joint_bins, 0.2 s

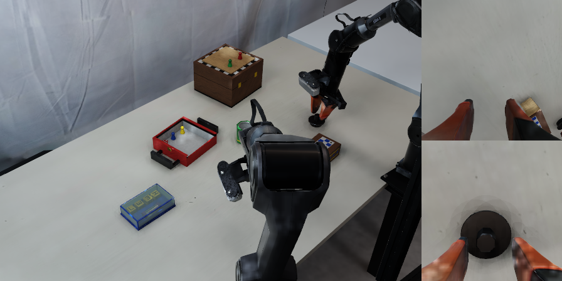R joints -9 106 -54 16 44 -90, 313 -310 40, 7 16 -98, 93 -37 0, 34. L joints -34 77 -35 -22 31 -87, 179 87 111, 20 -39 -90, 84 -40 36, 26. Camera -301 715 870, 56 -54 -63, -70 -72 0

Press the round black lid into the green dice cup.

128 130 129 129 126 127 85 128 128 128 128 128 128 68
